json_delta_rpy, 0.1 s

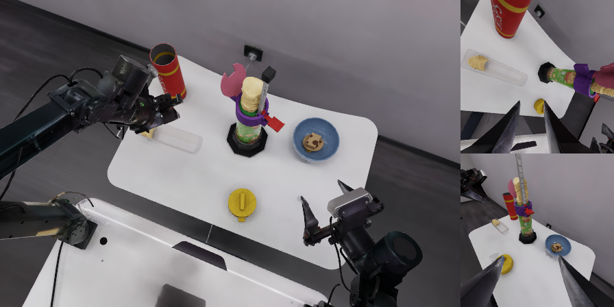R 257 -211 242, 69 64 -34, 68 -73 0, 87. L 312 168 228, 39 -31 -87, 43 -78 47, 37. Camera 75 -68 912, 28 10 -95, 34 -94 0

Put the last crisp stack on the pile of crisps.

{"right": {"grip": 1.00}, "left": {"position": {"x": 0.0, "y": 5.3, "z": -7.1}, "rotation": {"roll": 1.5, "pitch": 1.0, "yaw": -2.4}}}
